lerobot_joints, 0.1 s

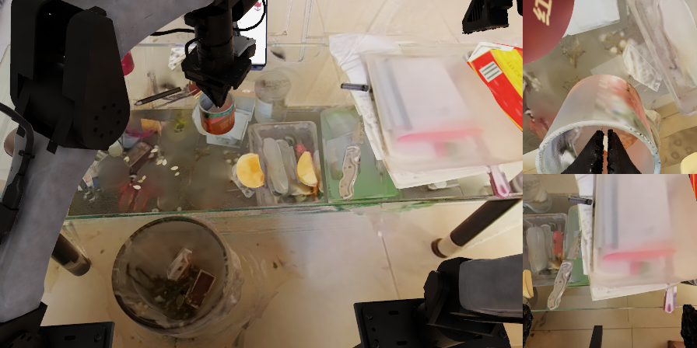R joints -14 77 99 -84 -5 -12, 275 -331 307, 48 -3 -88, -3 -100 1, 94. L joints -33 142 134 -81 0 -5, 405 15 58, 1 -1 -100, -48 -88 0, 6. Camera -82 0 558, 54 -8 -84, -8 -100 5
{"right_j1.pos": -14.3, "right_j2.pos": 76.7, "right_j3.pos": 99.1, "right_j4.pos": -83.9, "right_j5.pos": -5.3, "right_j6.pos": -11.6, "right_grip.pos": 100, "left_j1.pos": -33.2, "left_j2.pos": 142.1, "left_j3.pos": 134.0, "left_j4.pos": -80.7, "left_j5.pos": 0.1, "left_j6.pos": -4.9, "left_grip.pos": 6}

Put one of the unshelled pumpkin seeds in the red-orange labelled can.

{"right_j1.pos": -14.3, "right_j2.pos": 76.7, "right_j3.pos": 99.1, "right_j4.pos": -83.9, "right_j5.pos": -5.3, "right_j6.pos": -11.6, "right_grip.pos": 100, "left_j1.pos": -33.3, "left_j2.pos": 140.9, "left_j3.pos": 132.9, "left_j4.pos": -80.7, "left_j5.pos": 0.1, "left_j6.pos": -5.0, "left_grip.pos": 0}
